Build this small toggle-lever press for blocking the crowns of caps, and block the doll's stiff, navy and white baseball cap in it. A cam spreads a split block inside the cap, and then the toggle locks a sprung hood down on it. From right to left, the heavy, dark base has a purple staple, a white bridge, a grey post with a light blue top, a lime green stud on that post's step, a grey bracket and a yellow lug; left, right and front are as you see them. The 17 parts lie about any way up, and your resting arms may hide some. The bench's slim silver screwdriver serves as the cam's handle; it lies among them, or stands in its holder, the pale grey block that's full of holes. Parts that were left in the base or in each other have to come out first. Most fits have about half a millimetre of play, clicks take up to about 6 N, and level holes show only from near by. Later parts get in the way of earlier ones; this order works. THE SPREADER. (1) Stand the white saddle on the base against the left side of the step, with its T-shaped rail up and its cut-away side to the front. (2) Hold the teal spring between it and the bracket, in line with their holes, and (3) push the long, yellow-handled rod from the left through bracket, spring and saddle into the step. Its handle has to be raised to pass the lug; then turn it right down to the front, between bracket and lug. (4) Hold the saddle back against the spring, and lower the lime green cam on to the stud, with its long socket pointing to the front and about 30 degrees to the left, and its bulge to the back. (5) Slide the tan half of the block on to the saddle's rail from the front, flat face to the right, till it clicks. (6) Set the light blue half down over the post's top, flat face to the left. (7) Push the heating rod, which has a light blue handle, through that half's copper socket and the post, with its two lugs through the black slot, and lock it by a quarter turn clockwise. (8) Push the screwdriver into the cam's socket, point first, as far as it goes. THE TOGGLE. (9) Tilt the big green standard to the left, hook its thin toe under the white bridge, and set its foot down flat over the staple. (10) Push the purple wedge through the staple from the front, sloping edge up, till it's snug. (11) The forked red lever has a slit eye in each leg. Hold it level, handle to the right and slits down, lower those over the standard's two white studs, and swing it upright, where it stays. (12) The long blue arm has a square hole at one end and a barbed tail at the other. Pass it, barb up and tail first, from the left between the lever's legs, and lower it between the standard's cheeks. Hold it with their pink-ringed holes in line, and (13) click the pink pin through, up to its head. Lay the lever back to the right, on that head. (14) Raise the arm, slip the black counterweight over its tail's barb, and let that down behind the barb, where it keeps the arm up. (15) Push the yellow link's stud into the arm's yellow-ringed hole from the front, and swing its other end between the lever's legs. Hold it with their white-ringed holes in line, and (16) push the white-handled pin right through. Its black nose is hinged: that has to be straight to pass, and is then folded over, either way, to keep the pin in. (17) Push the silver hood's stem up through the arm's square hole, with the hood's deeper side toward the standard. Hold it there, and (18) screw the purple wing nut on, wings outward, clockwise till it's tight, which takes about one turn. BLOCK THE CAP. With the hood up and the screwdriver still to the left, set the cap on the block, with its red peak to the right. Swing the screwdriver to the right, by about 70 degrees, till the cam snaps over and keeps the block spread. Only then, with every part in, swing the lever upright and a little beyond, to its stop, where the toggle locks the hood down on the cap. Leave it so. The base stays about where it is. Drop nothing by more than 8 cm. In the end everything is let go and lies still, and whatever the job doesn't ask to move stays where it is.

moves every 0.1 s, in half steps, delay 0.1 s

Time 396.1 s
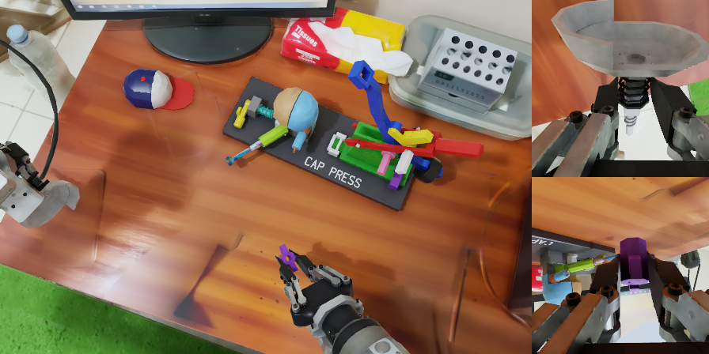C572 R508686282454559567413485453019e611582217 L413686307496600508433503425024e351592241

R542444545505506513490 L534468536515522505490
R528466532504504509490 L520480522509512501490
R527466530504504509490 L524482521509512501490
R532456536505504511490 L531478528513518505490
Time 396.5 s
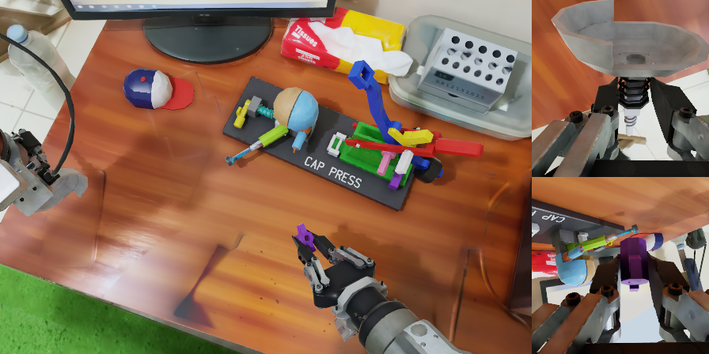C572 R514679288451554569413479455019e615579208 L417682312495599516425507434024e353598244

R543446547506506510490 L542472533517522504490
R528464532505504507490 L529482518509512501490
R527462530503504507490e511500463 L527482517510512503490
R532454535503504512490 L534480525515516505490
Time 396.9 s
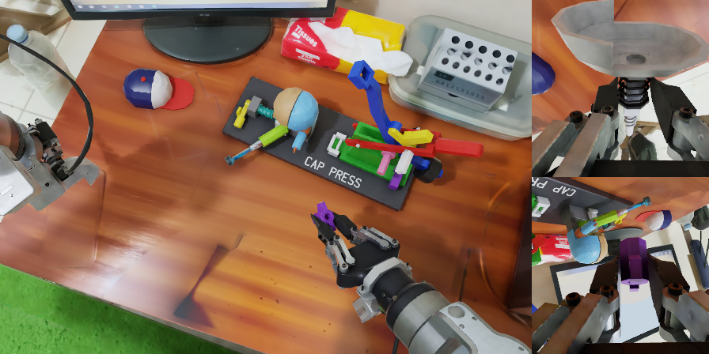C572 R520672294451550571413475457019e617577201 L423678317494597524419510442024e354603247

R542442550507506512490 L544476527517520504490
R528464532505504507490 L529486514510512503490
R527462530505504507490 L529488514510512504490
R532454535505504511490 L537484522515516505490e511502521
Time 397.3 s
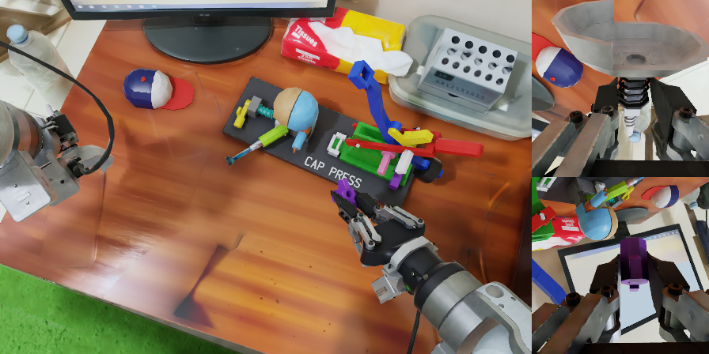C572 R526663300449544574414469460019e618577194 L430674322494593535413512453024e357607251

R543444547507506512490 L548482523517520504490e512500525
R528464532505504507490 L526486515512512504490
R527462530503504507490 L531490511512512504490
R529454534503504514490 L538486519515514505490
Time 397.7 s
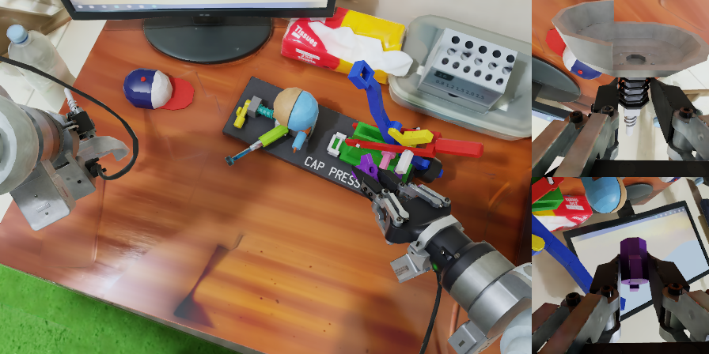C572 R532657306449539576415464462019e619577190 L436671325495590544409514462024e359609254

R543442547508506514490e505512476 L551484518517518504490
R527464530505504507490e504510483 L531490511512512504490e509494516
R529464529504504509490 L530492509510512504490e507490517
R531456533503504514490 L533486517516514507490
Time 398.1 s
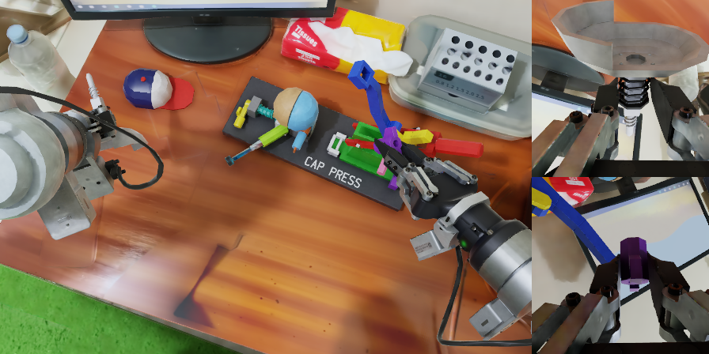C572 R538648313448533579417458463019e620578186 L444669329497585553405514472024e362611258

R544446545506506515490 L546486518519516505490
R527462530506504508490 L532492509512510502490
R527462530506506508490 L531494507510510504490
R532452535506506515490 L537488515516514507490e515502522
